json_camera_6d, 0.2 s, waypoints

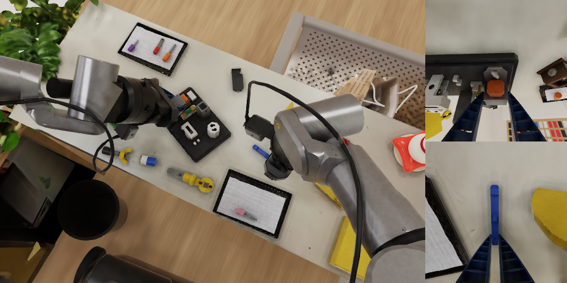R 162 55 758, -1 29 96, 60 -77 24, 9. L -87 -94 778, 39 -5 92, -62 -75 22, 36. Camera 758, 0 -29 -96
{"right": {"position": [0.162, 0.055, 0.758], "rotation": [-0.802, -0.573, 0.167, 0.597, -0.765, 0.242], "gripper": 0.009}, "left": {"position": [-0.087, -0.094, 0.778], "rotation": [-0.684, 0.654, 0.322, -0.618, -0.755, 0.220], "gripper": 0.036}}

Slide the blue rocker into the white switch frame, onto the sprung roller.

{"right": {"position": [0.158, 0.049, 0.737], "rotation": [-0.823, -0.546, 0.157, 0.568, -0.791, 0.227], "gripper": 0.000}, "left": {"position": [-0.087, -0.094, 0.778], "rotation": [-0.684, 0.655, 0.322, -0.619, -0.754, 0.221], "gripper": 0.036}}
